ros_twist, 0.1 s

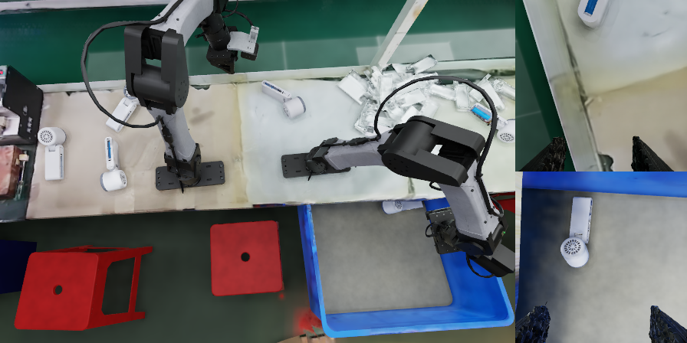R -218 -494 22, 19 -30 -93, -98 -13 -16, 64. L 288 33 122, -9 -23 -97, -96 27 3, 43. Camera -247 12 859, 27 -3 -96, -10 -100 0

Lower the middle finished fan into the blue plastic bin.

right_twist: {linear: {x: 0.077, y: 0.052, z: 0.085}, angular: {x: -0.04, y: 0.13, z: 0.17}}
right_gripper: {position: 0.065}
left_twist: {linear: {x: 0.027, y: 0.078, z: 0.002}, angular: {x: 0.01, y: -0.02, z: 0.23}}
left_gripper: {position: 0.044}
